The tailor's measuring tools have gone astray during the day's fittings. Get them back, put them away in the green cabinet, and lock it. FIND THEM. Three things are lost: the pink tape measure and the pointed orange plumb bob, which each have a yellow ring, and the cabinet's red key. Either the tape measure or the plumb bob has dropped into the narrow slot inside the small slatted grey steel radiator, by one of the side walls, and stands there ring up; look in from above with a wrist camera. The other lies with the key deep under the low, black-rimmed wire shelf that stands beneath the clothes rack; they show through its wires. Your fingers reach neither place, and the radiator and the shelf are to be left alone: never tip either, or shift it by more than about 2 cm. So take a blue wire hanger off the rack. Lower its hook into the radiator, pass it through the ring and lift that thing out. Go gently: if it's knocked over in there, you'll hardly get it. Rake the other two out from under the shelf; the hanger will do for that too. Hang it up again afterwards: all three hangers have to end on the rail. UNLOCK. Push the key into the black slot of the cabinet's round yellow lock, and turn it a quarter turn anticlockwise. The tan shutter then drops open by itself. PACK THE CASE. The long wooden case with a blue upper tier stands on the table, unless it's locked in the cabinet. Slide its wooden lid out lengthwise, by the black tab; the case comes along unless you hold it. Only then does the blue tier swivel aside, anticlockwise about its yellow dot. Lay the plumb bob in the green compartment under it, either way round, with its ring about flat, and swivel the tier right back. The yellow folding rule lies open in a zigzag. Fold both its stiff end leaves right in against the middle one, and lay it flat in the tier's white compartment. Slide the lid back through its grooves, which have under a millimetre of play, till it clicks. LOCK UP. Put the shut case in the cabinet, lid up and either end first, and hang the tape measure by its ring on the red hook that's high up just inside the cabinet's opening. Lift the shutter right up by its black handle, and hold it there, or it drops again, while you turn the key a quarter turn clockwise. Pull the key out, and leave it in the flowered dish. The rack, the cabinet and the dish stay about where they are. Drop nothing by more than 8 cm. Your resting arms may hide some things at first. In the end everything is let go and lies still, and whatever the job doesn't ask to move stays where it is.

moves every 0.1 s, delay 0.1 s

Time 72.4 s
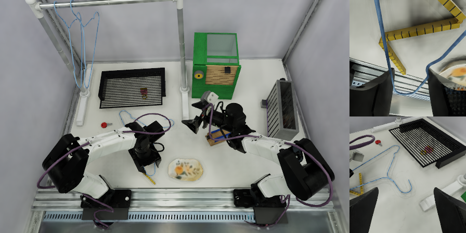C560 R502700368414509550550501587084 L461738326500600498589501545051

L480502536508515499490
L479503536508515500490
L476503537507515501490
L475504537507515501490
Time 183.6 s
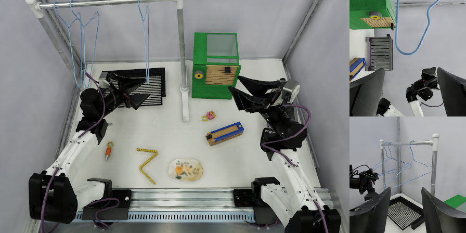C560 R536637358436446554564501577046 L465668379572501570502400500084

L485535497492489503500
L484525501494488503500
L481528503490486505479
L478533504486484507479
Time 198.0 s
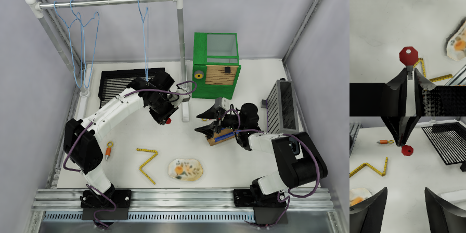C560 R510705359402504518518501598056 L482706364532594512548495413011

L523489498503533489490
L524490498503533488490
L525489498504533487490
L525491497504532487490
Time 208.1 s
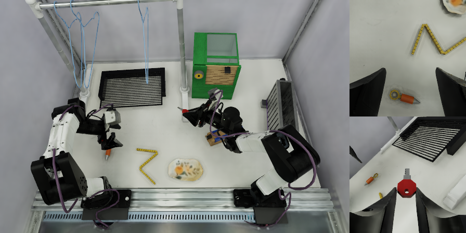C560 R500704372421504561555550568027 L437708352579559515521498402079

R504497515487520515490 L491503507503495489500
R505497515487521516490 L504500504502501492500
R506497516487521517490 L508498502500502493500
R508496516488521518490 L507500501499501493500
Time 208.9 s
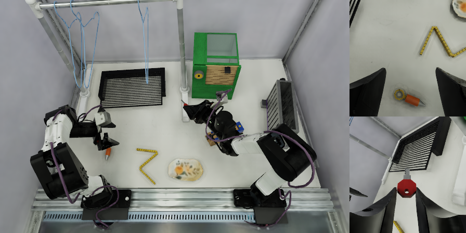C560 R501704379444505582556576533027 L433708354583550523527500404079

R512488516493522521490
R513486516495522522490
R513484516496522522490
R513486516497522522490
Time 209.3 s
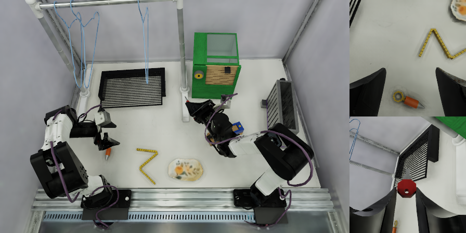C560 R504702383461505592546588514027 L434708354584548523527499404079

R513486516497522523490
R515486516498522523490
R516487516499522523490
R517487519500522523490
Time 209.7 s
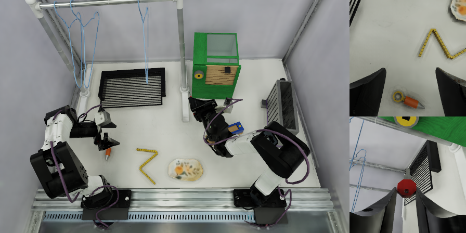C560 R507700387479504598530595502027 L434708354584548523527499404079

R518488521501521523490
R516490523501517519490
R513492521502513514490
R511493519502510510490
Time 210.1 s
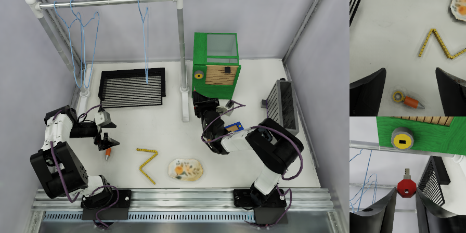C560 R511697393495503600513599498027 L434708354584548523527499404079

R510496517501508507490
R508496514501506506490
R506497513501505505490
R505499512501505504490
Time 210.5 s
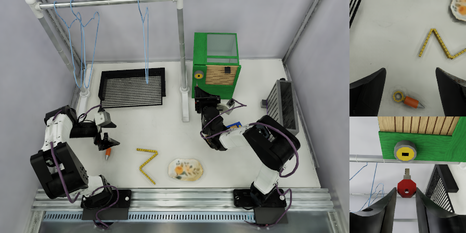C560 R513695398501502600505600498027 L434708354584548523527499404079

R504502512500504503490
R504501511500504502490
R504500508500503502490
R503500506
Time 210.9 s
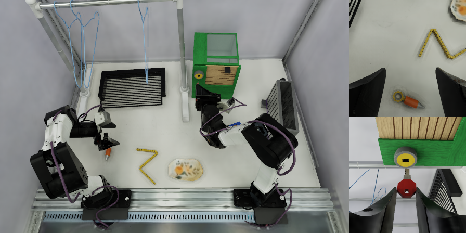C560 R514695400504502600502600498027 L434708354584548523527499404079

R502502504
R501503503
R501503503
R500503503
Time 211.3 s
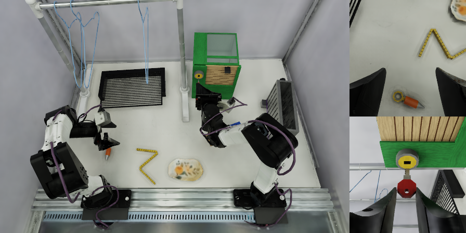C560 R515695401504501600500600499027 L434708354584548523527499404079

R501503503
R501503502
R501502501
hold
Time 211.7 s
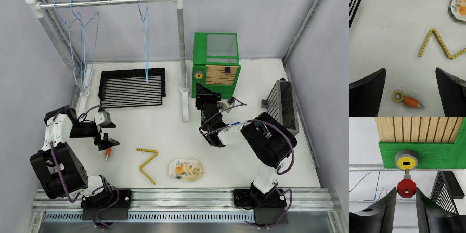C560 R515695402505502600500600498027 L434708354584548523527499404079

hold
hold
R500499502501501500490
R500498504
R500497505
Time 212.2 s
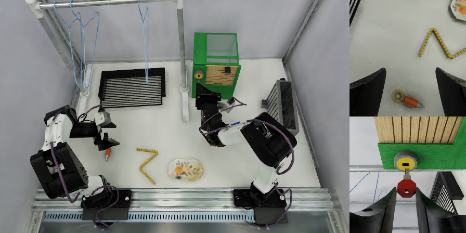C560 R515696402506502600501600498027 L434708354584549523527499404079

R501495505
R501495503
R500497502
hold
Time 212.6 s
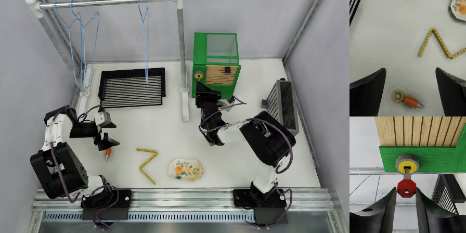C560 R515695404507501600500600499027 L434708354584549523527499404079

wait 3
R499499501501500500490
R499499502
R499499503
R499498503
R500497503
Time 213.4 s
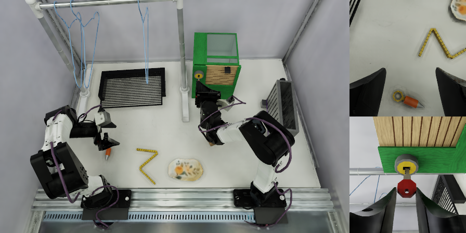C560 R515695404507501600500600499027 L434708354584549523527499404079

R499497503
R500497503
R499498502
R499498501
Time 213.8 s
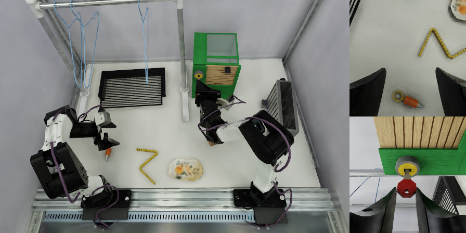C560 R515695405508501600500600499027 L434708354584549523527499404079

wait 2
R499499502
R500499503501501500490
R500499505
R501498505
R500498504
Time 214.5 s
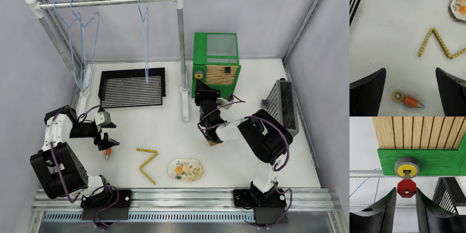C560 R515695406508501600500600499027 L434708354584549523527499404079

R500498504
R500498504
R500498504
R500498503
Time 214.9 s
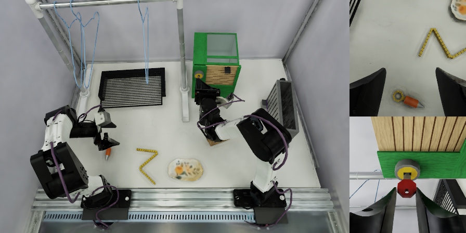C560 R515695408509501600500600499027 L434708354584549523527499404079

R500498502
R500498501
R500498501
R500498501
R500498501
R500498501
R500498501
R500498501
R500498501
R500498501
R500498501
R500498501
R500498501500501493490
R500498501499501485490
R500498501498501478490
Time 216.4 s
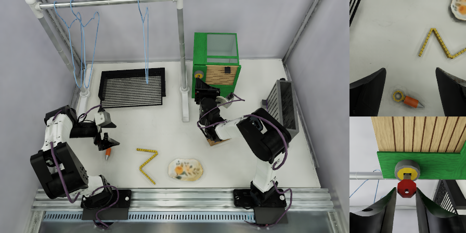C560 R515695408509500600501600499027 L434708354584549523527499404079

R499497501497501473490
R500497501497501471490
R500497501496501469490
R500497501495500469490
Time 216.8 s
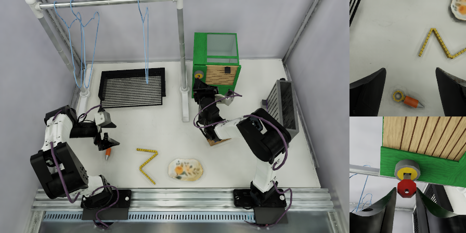C560 R515695408510499599524597498027 L434708354584549523527499404079

R500497501495500468490
R501498501495500468490
R501498501495500468490
R501498501495500469490
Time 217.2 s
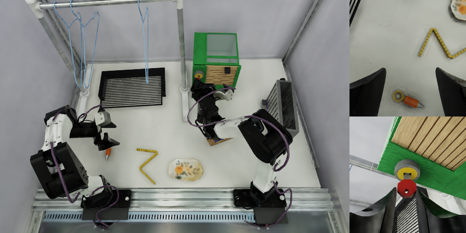C560 R515696408511500599550587495027 L434708354584549523527499404079

R500498501495500469490
R500498501495500469490
R501498501495500468490
R501498501495500469490
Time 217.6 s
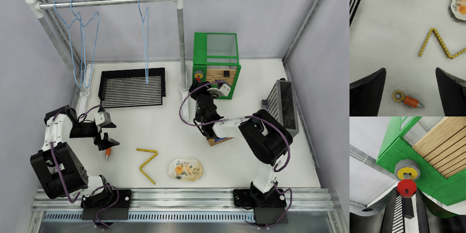C560 R515697408511500599569572492027 L434708354584549523527499404079

R501498501494499469490
R501498501495499469490
R501499501495499469490
R501499501495499469490
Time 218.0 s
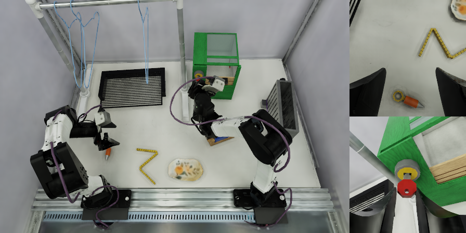C560 R515697408512501599588546489027 L434708354584549523527499404079

R501499501495500469490
R501499501495500470490
R501499501496500470490
R501500501497501471490
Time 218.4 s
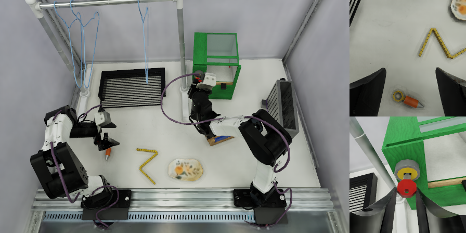C560 R516698408511502599598519488027 L434708354584549523527499404079

R501500501497501471490
R501500501498501479490
R502500500499500487490
R502500500499500494490
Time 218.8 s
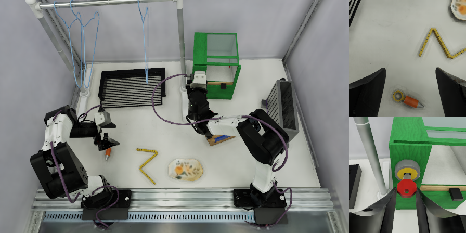C560 R516698408512502599599494488027 L434708354584549523527499404079

hold
hold
hold
hold
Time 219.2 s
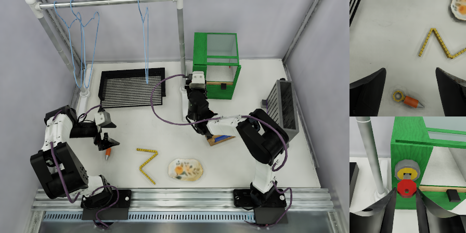C560 R516698408512502599599490489027 L434708354584549523527499404079

hold
R501500501500500500514
R501500501500500500506
R501500501500501500505
R499501498
